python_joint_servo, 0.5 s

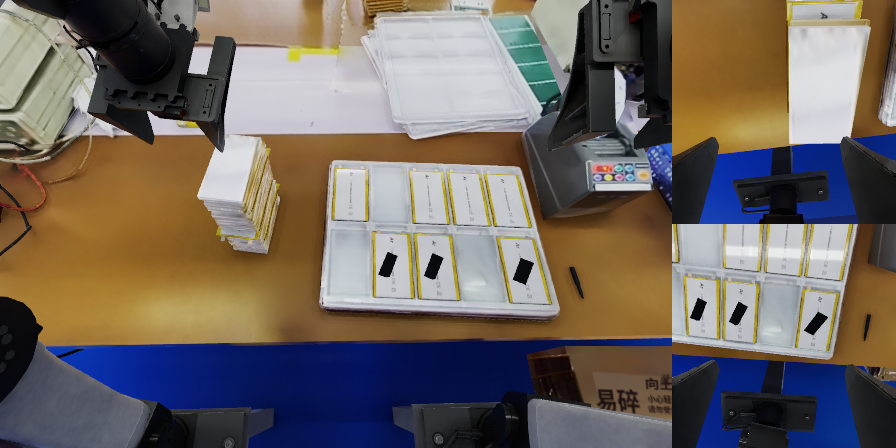R joints -10 86 111 -87 -6 -9, 277 -266 308, 47 3 -88, 2 -100 -2, 87. L joints -9 103 116 -86 0 0, 340 177 245, 29 -4 -96, -15 -99 0, 87. Camera 54 -1 551, 46 -1 -89, -2 -100 0
right.servo_j([-0.176, 1.497, 1.932, -1.526, -0.108, -0.164])
right.gripper.move(0.087)
left.servo_j([-0.157, 1.805, 2.025, -1.496, -0.004, -0.006])
left.gripper.move(0.087)

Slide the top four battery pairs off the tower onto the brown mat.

left.servo_j([-0.269, 2.063, 2.296, -1.552, -0.035, -0.111])
